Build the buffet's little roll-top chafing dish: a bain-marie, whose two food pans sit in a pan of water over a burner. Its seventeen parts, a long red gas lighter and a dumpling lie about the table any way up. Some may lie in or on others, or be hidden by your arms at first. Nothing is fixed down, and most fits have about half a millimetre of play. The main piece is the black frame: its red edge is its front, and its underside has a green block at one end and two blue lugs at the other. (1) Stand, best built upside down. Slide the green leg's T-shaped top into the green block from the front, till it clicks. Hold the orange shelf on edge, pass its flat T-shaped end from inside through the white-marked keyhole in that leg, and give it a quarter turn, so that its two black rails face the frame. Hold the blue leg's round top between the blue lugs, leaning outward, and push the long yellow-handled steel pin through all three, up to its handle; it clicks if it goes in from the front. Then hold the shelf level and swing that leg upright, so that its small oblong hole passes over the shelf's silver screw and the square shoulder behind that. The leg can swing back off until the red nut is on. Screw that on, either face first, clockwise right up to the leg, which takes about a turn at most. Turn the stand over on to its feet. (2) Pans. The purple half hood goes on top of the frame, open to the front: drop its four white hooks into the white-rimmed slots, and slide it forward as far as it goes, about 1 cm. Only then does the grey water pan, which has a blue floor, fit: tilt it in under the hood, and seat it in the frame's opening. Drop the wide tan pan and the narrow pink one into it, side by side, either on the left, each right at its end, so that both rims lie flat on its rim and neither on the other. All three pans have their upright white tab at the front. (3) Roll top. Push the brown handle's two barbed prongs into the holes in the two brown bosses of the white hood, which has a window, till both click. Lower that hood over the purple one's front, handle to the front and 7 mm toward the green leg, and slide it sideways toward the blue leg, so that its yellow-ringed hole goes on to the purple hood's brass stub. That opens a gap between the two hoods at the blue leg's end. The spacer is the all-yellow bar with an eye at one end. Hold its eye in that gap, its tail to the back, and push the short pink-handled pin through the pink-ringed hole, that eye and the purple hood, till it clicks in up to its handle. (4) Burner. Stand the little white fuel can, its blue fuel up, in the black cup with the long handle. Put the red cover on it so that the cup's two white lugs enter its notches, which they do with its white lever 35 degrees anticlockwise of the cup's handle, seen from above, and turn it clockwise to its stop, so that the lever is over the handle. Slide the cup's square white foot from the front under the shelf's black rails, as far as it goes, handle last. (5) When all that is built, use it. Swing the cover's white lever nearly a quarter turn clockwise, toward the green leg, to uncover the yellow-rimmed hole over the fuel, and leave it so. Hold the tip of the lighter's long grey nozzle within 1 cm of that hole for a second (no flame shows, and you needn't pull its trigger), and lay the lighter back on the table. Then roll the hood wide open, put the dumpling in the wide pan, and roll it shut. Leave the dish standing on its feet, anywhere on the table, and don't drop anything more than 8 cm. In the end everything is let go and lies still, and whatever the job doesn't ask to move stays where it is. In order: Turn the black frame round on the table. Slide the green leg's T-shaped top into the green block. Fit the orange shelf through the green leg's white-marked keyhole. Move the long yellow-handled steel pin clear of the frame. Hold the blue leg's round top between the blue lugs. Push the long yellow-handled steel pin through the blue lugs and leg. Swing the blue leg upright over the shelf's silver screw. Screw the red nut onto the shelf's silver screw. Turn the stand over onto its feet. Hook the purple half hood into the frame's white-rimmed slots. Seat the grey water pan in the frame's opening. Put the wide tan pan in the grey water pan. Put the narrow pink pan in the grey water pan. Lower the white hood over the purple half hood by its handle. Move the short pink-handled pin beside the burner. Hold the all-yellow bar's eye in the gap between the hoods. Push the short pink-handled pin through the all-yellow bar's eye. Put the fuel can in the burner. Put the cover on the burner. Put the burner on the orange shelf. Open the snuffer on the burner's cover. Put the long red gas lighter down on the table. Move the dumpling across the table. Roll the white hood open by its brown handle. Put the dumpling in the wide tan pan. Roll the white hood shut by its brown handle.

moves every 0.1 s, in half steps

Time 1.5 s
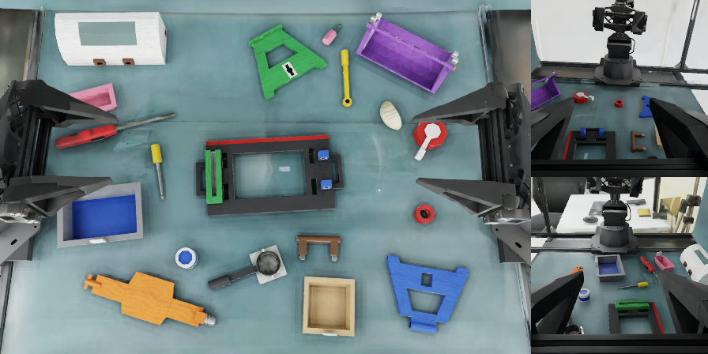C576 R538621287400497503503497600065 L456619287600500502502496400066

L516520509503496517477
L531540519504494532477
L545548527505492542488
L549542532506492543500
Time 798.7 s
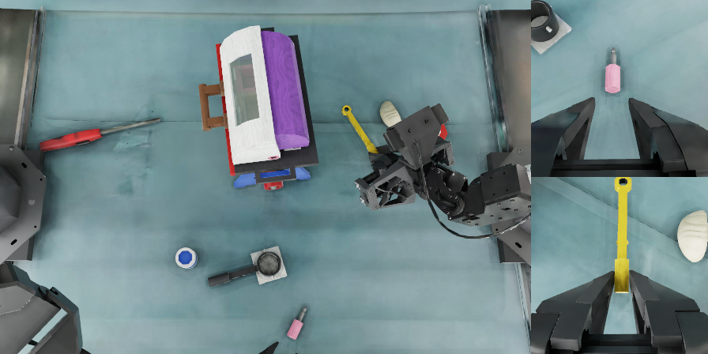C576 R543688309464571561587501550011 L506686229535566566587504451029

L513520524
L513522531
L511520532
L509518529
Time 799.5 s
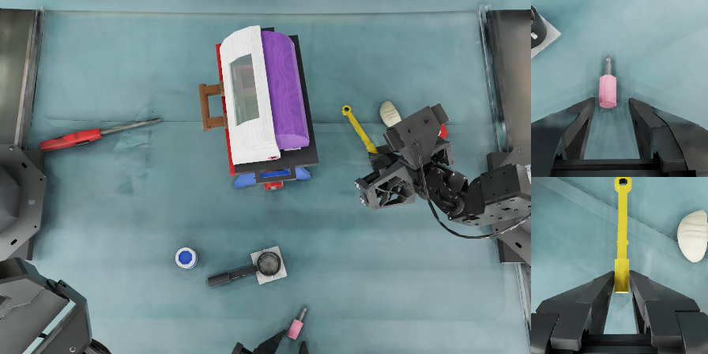C576 R543688309464571561587501550011 L509691233536566565586503449029

L507514525
L503510519
L501506516
L501502513
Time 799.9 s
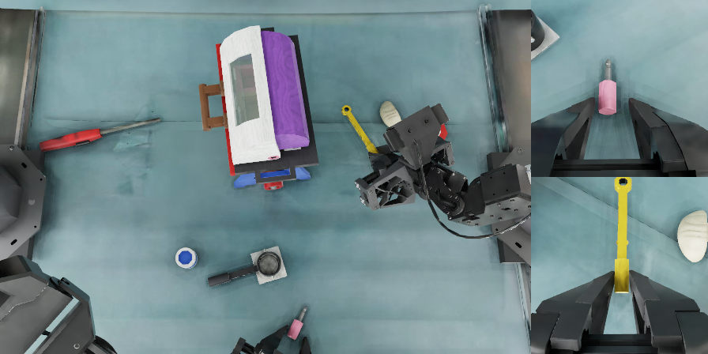C576 R543688309464571561587501550011 L510692234536566566586503449029

L500502510
L499502512
L501502513
L499502512
L499502512
L499502512
L500502510
L501502513
L500502510
L501502513
L501502513
L500502510
L501502513
L500502517503500502500
L501504523
L500502522
L502494511
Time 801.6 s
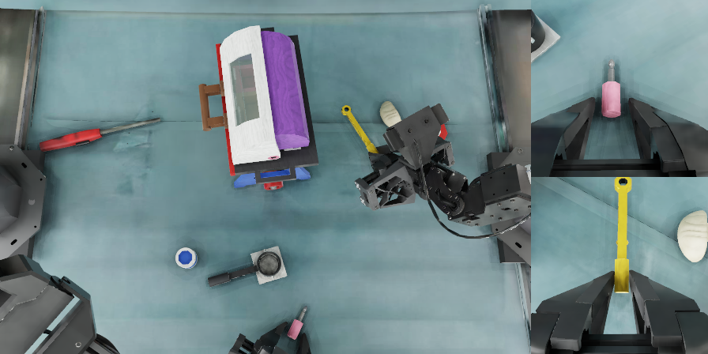C576 R543688309464571561587501550011 L510694236536566566586505449029

L502490501
L502490501
L504490501
L503494502
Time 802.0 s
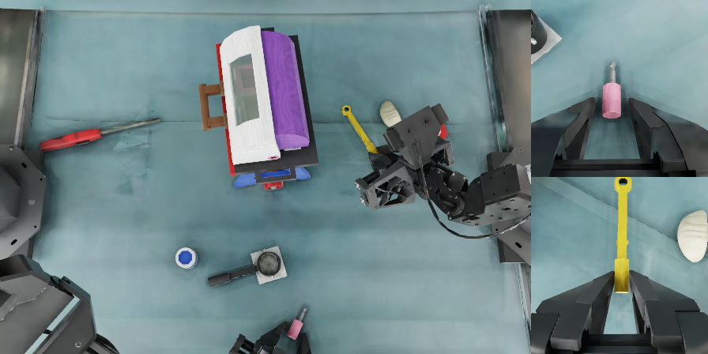C576 R543688309464571561587501550011 L510693236536566567586504449029

L502496501
L502496501
L502496501
L502496501
L502496501
L502496501
L502496501
L502496501
L502496501
L502496501
L502496501
L502496501
L503496502498500499500
L505494503
L503494502
L500496503
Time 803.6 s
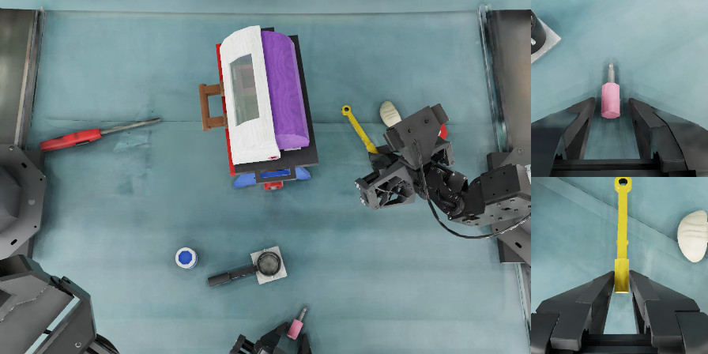C576 R543688309464571561587501550011 L510693236536566566586504449029

L500496503
L502496504
L502496504
L502496504
L500494503
L500494503
L500494503
L500494503
L500494503
L500494503
hold
L500496503
L502496504
L502494501
L502494501
L502494501500500500471
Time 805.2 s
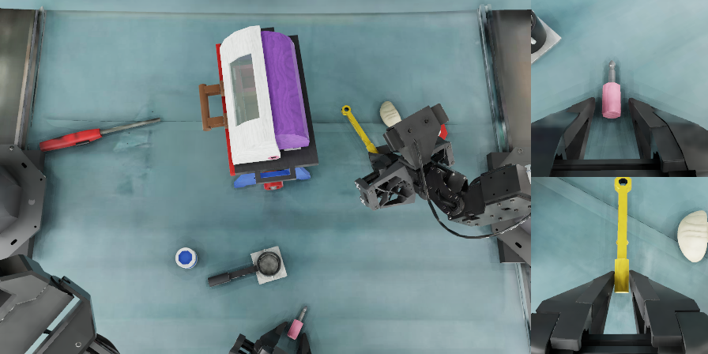C576 R543688309464571561587501550011 L510694236536566566586505449029

L502494501498500499471
L502494501498500499484
L502494501498500499486
L503494500498500499486
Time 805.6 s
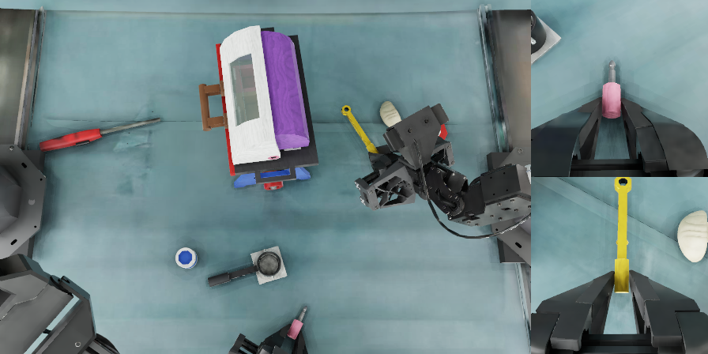C576 R543688309464571561587501550011 L510694236536566566586505449014

L503494500498500499486
L503494500
L503494500
L502494501
L502494501
L502494501
L502496501
L502494501
L502494501
L502494501
L502496501
L502494501
L502494501
L502496501
L502496501
L502496501
R500478490512492494490
R499454484525486488490 L502496501
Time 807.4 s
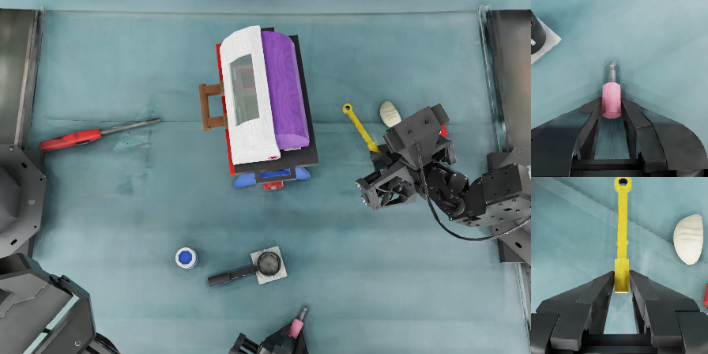C576 R544686309465569563585496552011 L510694236536566566586504449014

R496438475532480486490 L502470501
R493436471533478484490 L500448500
R493434471533480484490 L497416518504486498490
R495434472535480485490 L494398537508474499490
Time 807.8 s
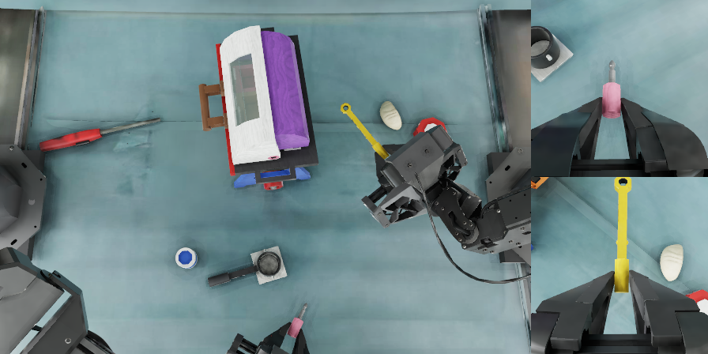C576 R543675305462559572576475560011 L509684238533565569588505453014

R493442475530482489490 L496402551508470499490
R493450478524484490490 L498414555507472497490
R494454481521486490490 L498424555505474496490
R496468485515490496490 L498446538504482498490
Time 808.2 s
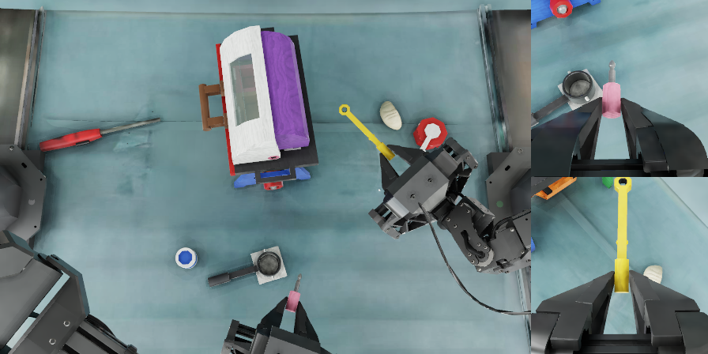C576 R543667303459550576568460562011 L508671247521562576595506469014

R495468482515490496490 L499448540504482498490
R494464481517488493490 L497446547507480497490
R492458480520486492490 L496440561507476497490
R493468483515490496490 L500452549505482496490
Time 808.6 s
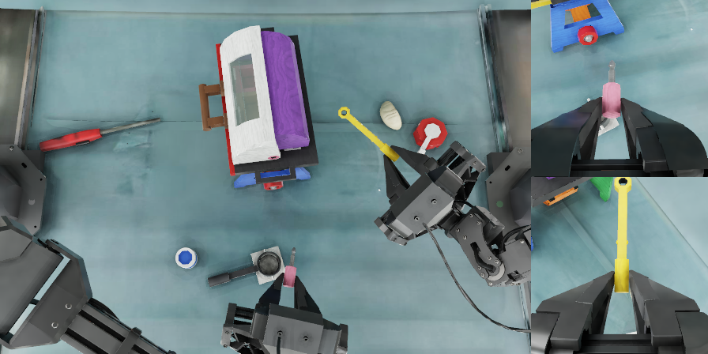C576 R542661300457544579561450561011 L507663256511559580598507482014

R491466481515490496490 L499460553505480496490
R491462481517488493490 L496462558505478496490
R492458477520484492490 L493458569505476496490
R493468483515488496490 L497466557503482495490
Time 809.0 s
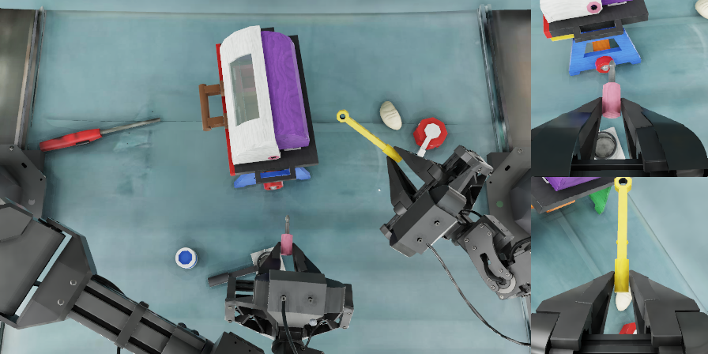C576 R542656299454539580555441560011 L506658265502556583600507493014

R494466481515488496490 L495480560505480496490
R492462480519488494490 L490496564507478497490
R490456476522484493490 L488502577507476500490
R491468481515488496490 L492502560506482502490
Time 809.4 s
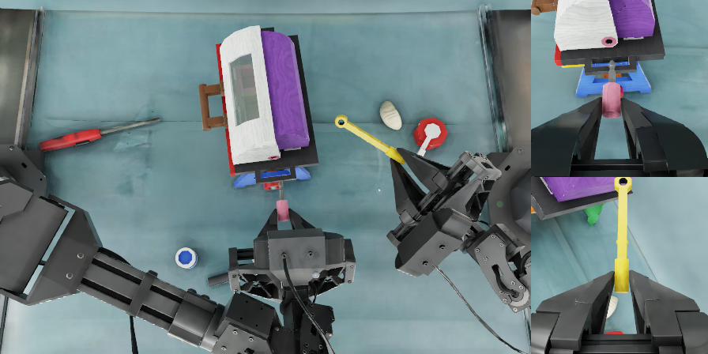C576 R541649296450532580546431556011 L504656278491554584600505508014

R492458477519486494490 L493520549504490501490
R491446471527482490490 L494538537
R488434465531478487490 L496532519
R485434462532478489490 L499516509
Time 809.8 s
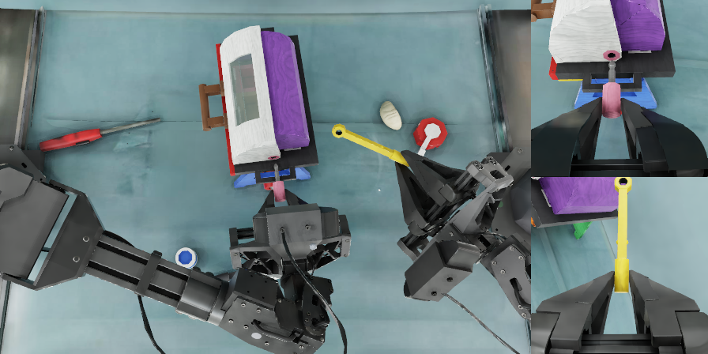C576 R540642293445524580535420549011 L503660284489553584599504511014

R477450474532478489490 L500504503
R469466481532476489490 L500502500
R470500501534476487490
R475532519535476485490
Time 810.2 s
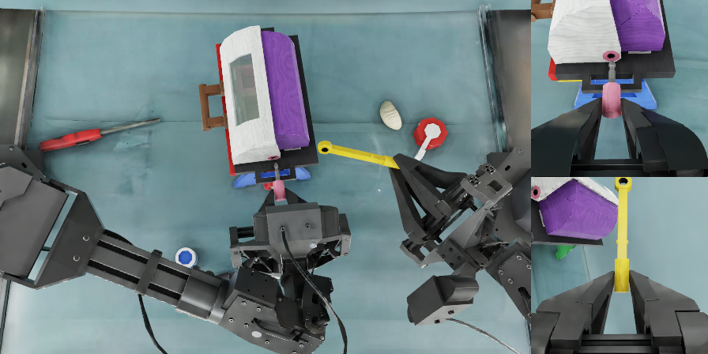C576 R535636290434513574521408534011 L503660284489553584599504510014

R481552533537478482490 L498504499
R484560537537478482490 L498504499
R486560537536478484490
R486562537535478481490
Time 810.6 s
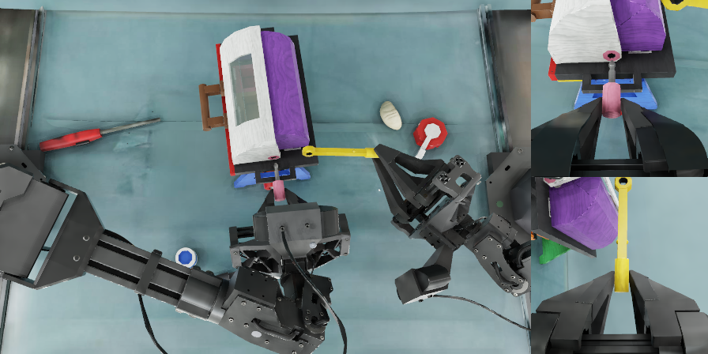C576 R532645296425504566507401515011 L503660284489553584599504510014

R489558534531482483490
R491552530522486486490
R493544524517490490490
R496532517510492492490
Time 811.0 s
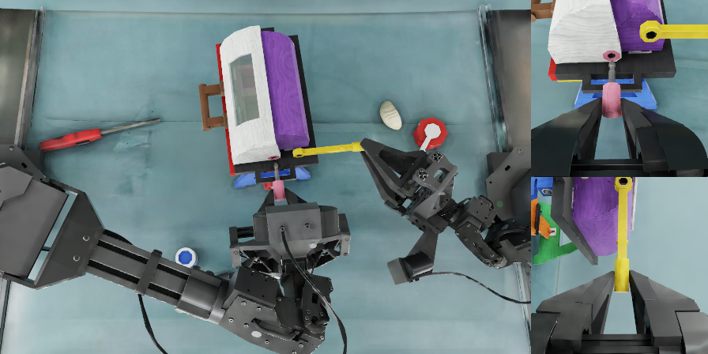C576 R530652300420502560499400502011 L503660284489553584599504511014

R497528515505496496490
R498526513
R498524513
R500522514
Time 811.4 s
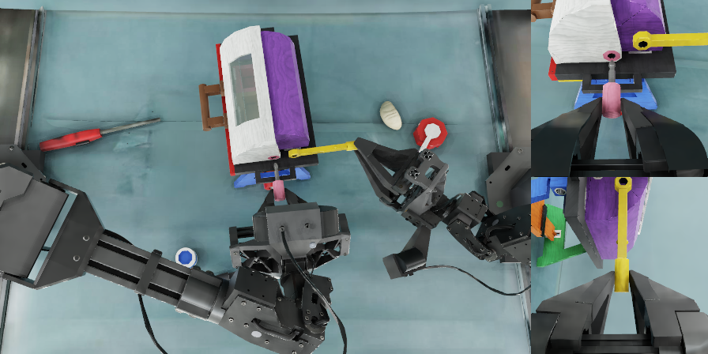C576 R528655302419502559499400501011 L503660284489553584599504511014

R500520514
R500520514
R501518513
R501512508
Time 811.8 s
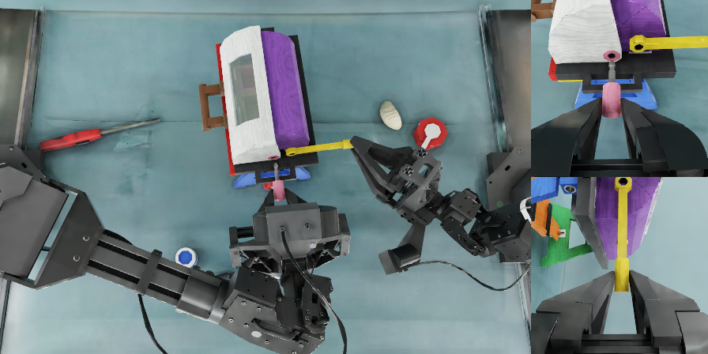C576 R528658303419502559498400500011 L503660284489553584599504511014

R503508507
R504506505
R504504505
R504504505
R504504505
R504504505
R504504505
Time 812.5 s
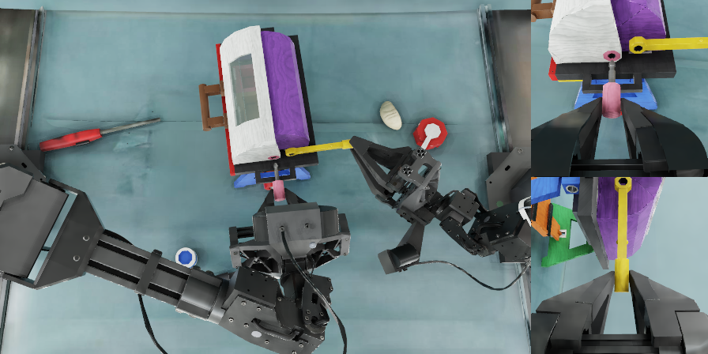C576 R528658303419502559498400500011 L503660284489553584599504511014

R504504505
R504504505
R502504504
R503502502
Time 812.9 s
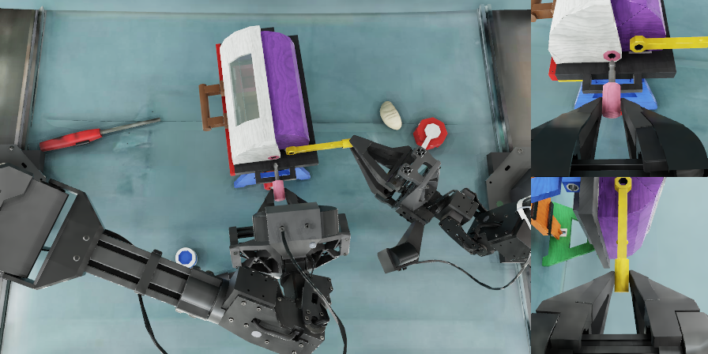C576 R528659304419502559498400501011 L503660284489553584599504511014

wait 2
R500504503 L499504504
R498506506 L499508509
R497508508 L500510510
R493508507 L500508510
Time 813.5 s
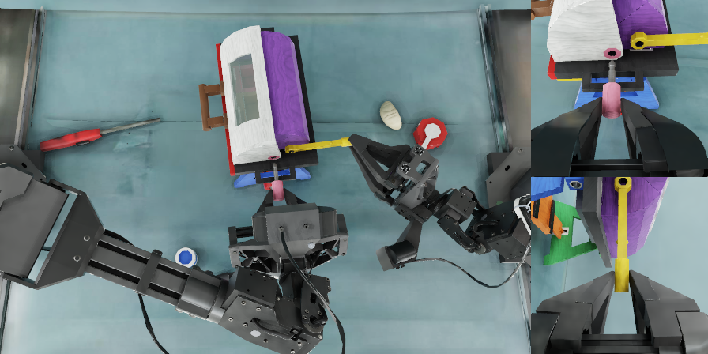C576 R528660305419502559498400501011 L503662285489553584599505510014

R491510506502502501490 L500502510
R492506504 L501498508
R494500501 L501498508
R496498499 L500498507
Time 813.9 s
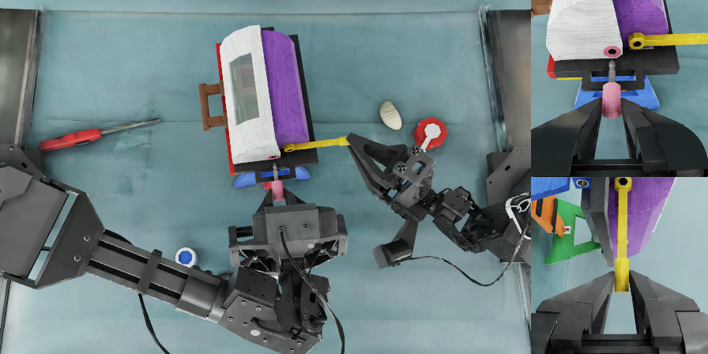C576 R527661306420502560498400500011 L503662285489552584599505510014

R496498499 L501498508
R496496499 L503498507
R496496499 L501498506
R496498499 L503496507
R496498499 L503496507
R496498499 L503498507
R496496499 L503496507
R496496499 L503496507
L501498506
L502496504
hold
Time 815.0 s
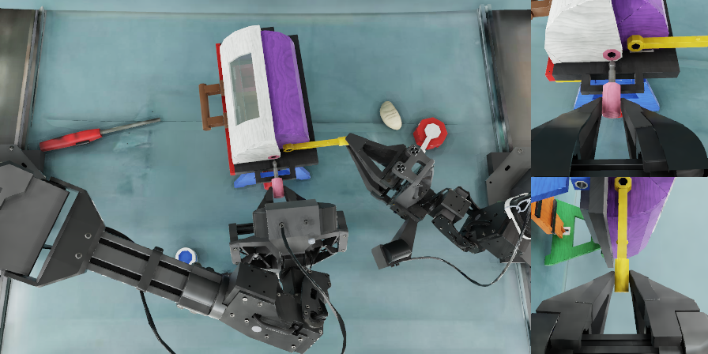C576 R527661305420501560498400500011 L503662286488553584599505511014

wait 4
R493500500
R486502500
R484506499
R482508497
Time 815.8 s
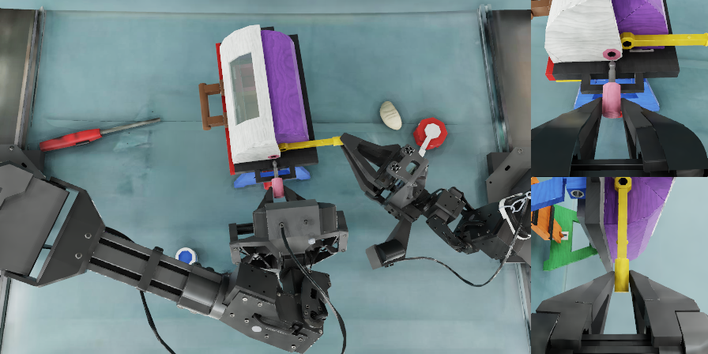C576 R524661305420501560500400501011 L503662286488553584599505511014

R487506498
R487506498
R485506497
R487506498
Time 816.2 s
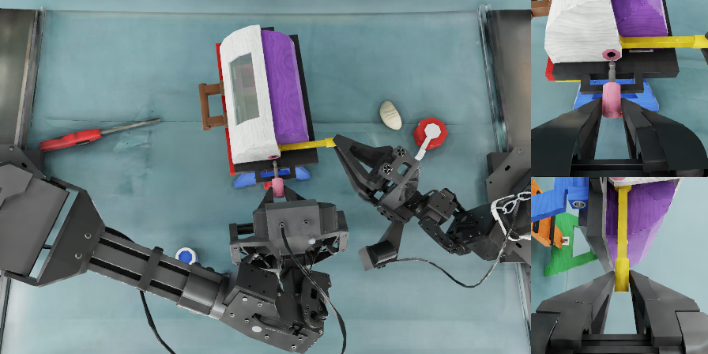C576 R522661305420501560500400501011 L503662286489553584599505511014

R493506500
R497504500
R498504499
hold
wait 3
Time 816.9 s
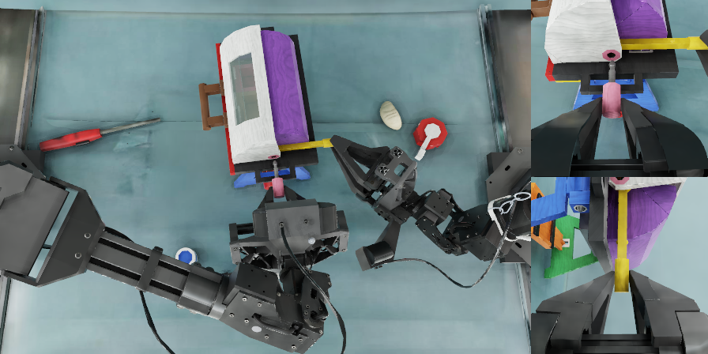C576 R521661305420501560499400500011 L503662286489553584599505511014

hold
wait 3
L499498504
L498496510498498499490
L497498515
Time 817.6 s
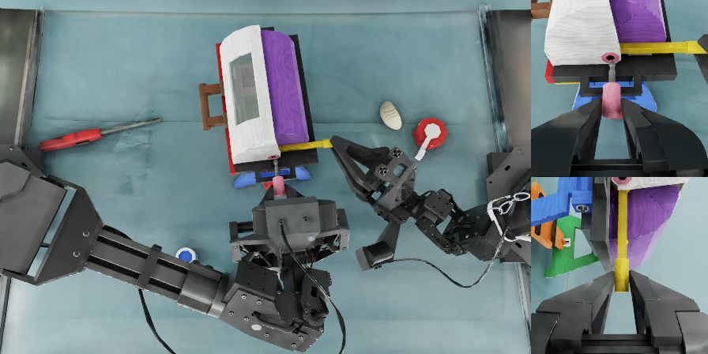C576 R521662305420501560499400500011 L503661286489554584599503511014

L496502517
L495506511
L493508507
L494508505
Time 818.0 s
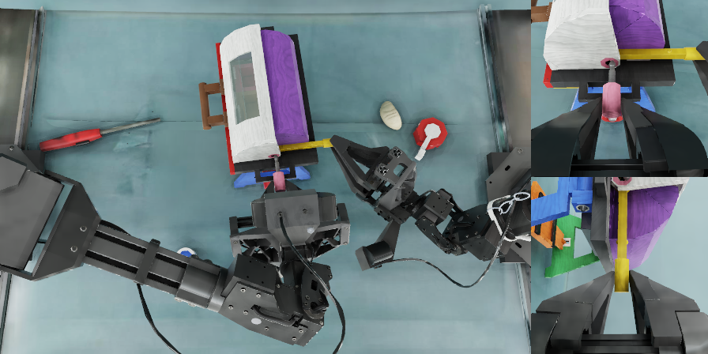C576 R521662305420501560499400500011 L504661288489554583599503511014

L495506507
L494508505
L494508505
L494508505
L495508507
L494508505
L494508505
L494508505
L494508505
L494508505
L494508505
L495506507
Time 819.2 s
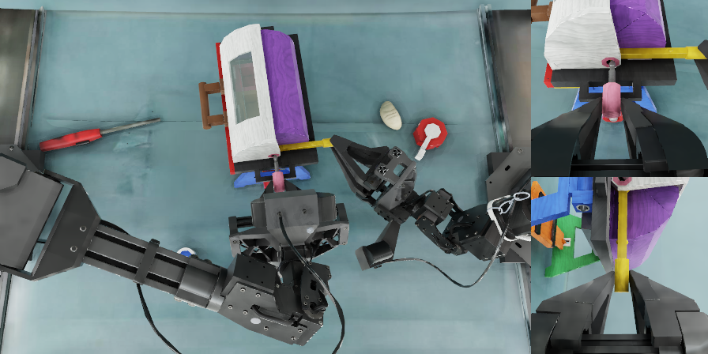C576 R521662305420501560498400500011 L503661288489554583599503511014

L497506505
L498504503
hold
L498502503
L498502503
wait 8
L500500503
R502502501 L499500504
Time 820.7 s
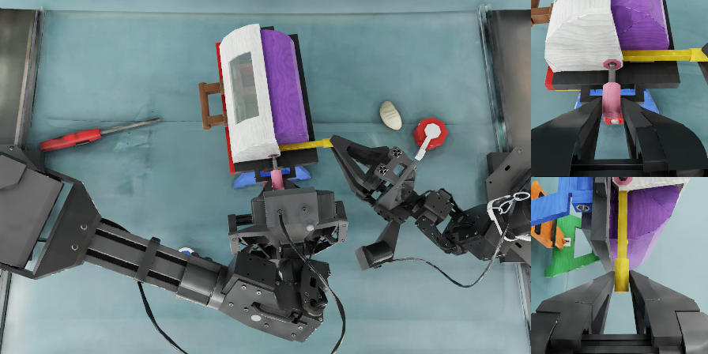C576 R521662305420501560498400500011 L503662289488553584599504511014

L499500509
R500498500 L499500509
L500498510
L501500508
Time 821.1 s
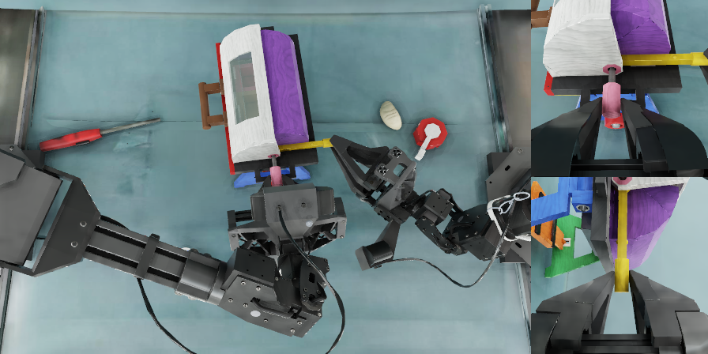C576 R521662305420501560498400500011 L503662290488553584599505511014

L500500507
R502500501 L500500507
L500498500
hold
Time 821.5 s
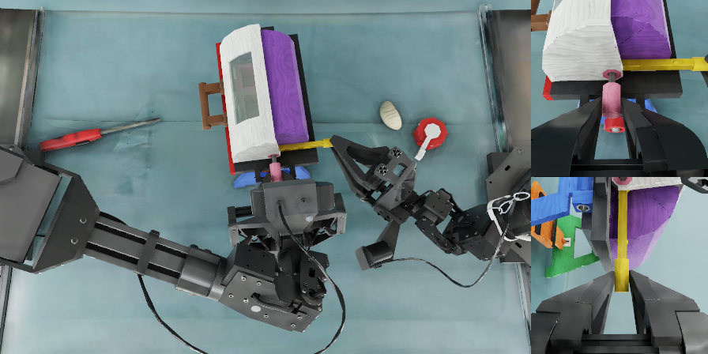C576 R521662305420501560498400500011 L502662291488553584599505512014

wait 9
R501500498 L499500502
L497498508
L497500508
R501500496500502500490 L496500512
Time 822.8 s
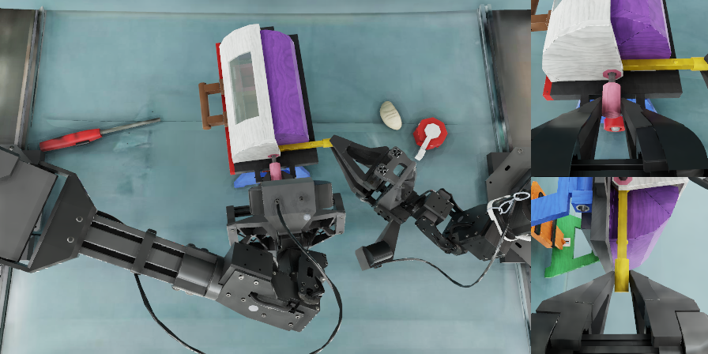C576 R521662305420501560498400500011 L502662291489554584599504510014

R499500494 L497500515
R498500496 L496500517
R498500496 L496498517
L494500515
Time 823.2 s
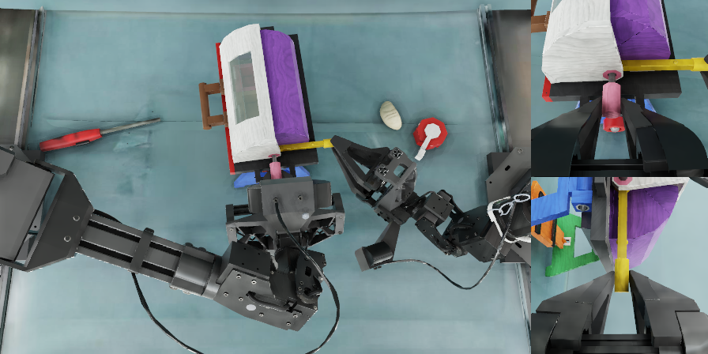C576 R522662305421501561499400500011 L502661291490554584599504509014

L494500515
L497498515
R498502496 L495500514
L495500514
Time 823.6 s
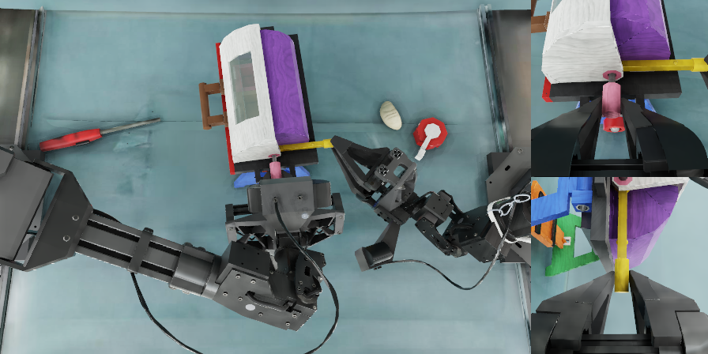C576 R522662305421501561499400500011 L502661291490554584600504509014

L495500514
L495500514
L495500514
L495500514
L497500515
L497500515
L497500515
L497500515
L497500515
R499500502 L496498512
R497498500500496500490 L496498512
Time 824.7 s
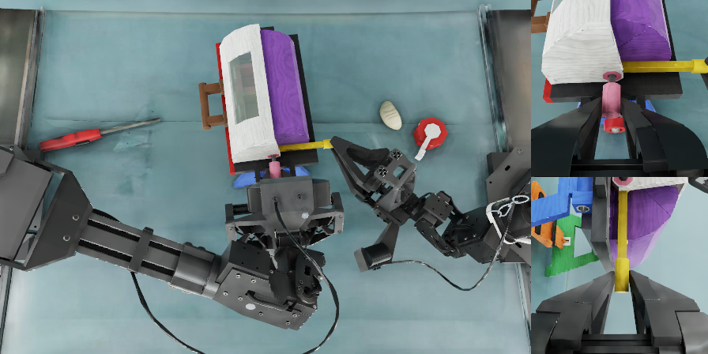C576 R521662305421501561499400500011 L502661292490554584599504510014

R497498500 L496500512
R499500504 L496500512
R502500504 L499500512
R503500502 L501500513
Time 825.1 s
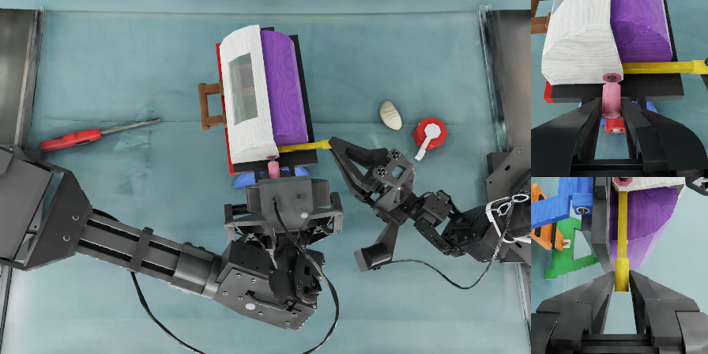C576 R521662304420501560498400500011 L502661292489554583599504510014

R502500504 L499498512
R502498504 L499498512
R502500504 L499500512
L499500512
L499500512
L501500513
L500500510
R503500502 L500500510
L499500512
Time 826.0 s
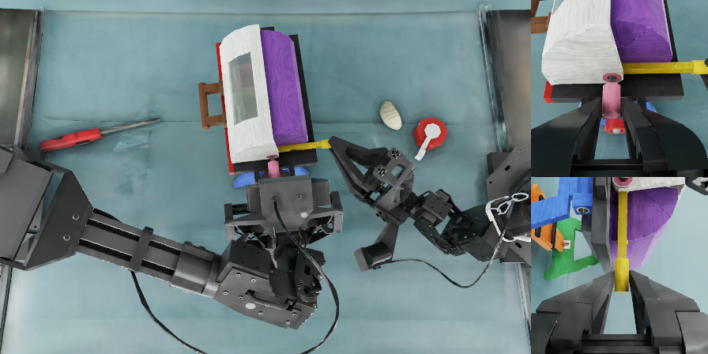C576 R521662305420501560499400500011 L502661292489554583599504510014

L500500510
L500500510
L500500510
L500500510
L500500510
L500500510
L500500510
L500500510
L499500512
L498500513
R501498498501498498490 L498500513
L500498514
R500498500 L498498513
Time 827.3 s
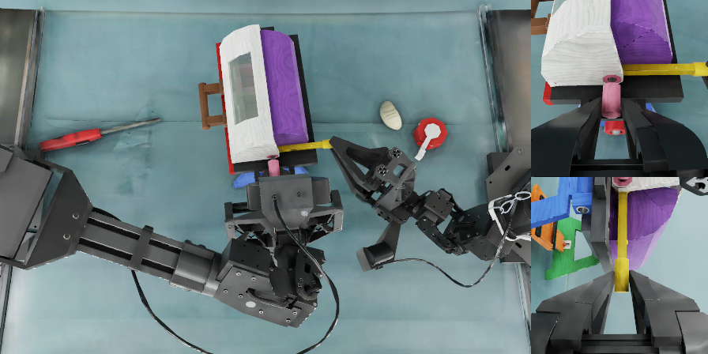C576 R521662305419502559498400500011 L502661292489554584599504510014

R498498499 L496498512
L496498512
R498500499 L496500512
L496500512
